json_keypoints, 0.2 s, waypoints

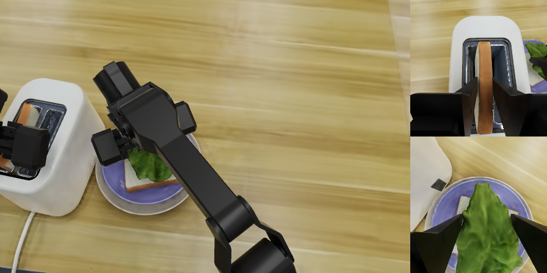R 393 103 77, 30 19 -93, 51 -86 -1, 71. L 327 299 178, 51 -8 -86, -13 -99 1, 20. Camera 88 -53 728, 44 5 -89, 11 -99 0
{"right": {"points": [356.4, 80.1, 189.2, 369.3, 142.5, 77.7, 416.1, 64.0, 76.6]}, "left": {"points": [265.4, 308.5, 281.0, 324.1, 279.2, 178.5, 329.3, 319.0, 178.0]}}

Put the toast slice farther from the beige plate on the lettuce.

{"right": {"points": [349.2, 93.5, 175.7, 358.8, 153.2, 62.8, 406.5, 77.6, 62.3]}, "left": {"points": [264.8, 308.5, 281.1, 324.3, 281.6, 178.9, 329.0, 316.7, 178.5]}}
